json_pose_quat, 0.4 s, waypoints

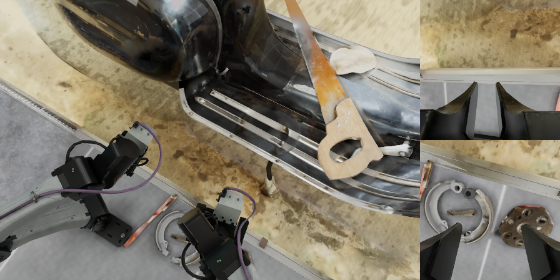R 131 -44 362, 51 21 -83, 24 -97 -10, 80. L 201 266 385, 75 16 -64, -3 -96 -28, 24. Camera -4 -111 1336, 34 20 -92, 51 -86 0
{"right": {"position": [0.131, -0.044, 0.362], "rotation": [0.083, -0.951, -0.100, -0.279], "gripper": 0.080}, "left": {"position": [0.201, 0.266, 0.385], "rotation": [0.123, -0.902, 0.070, -0.408], "gripper": 0.024}}

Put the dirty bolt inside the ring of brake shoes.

{"right": {"position": [0.146, -0.111, 0.395], "rotation": [0.071, -0.954, -0.118, -0.266], "gripper": 0.079}, "left": {"rotation": [0.123, -0.902, 0.071, -0.408]}}
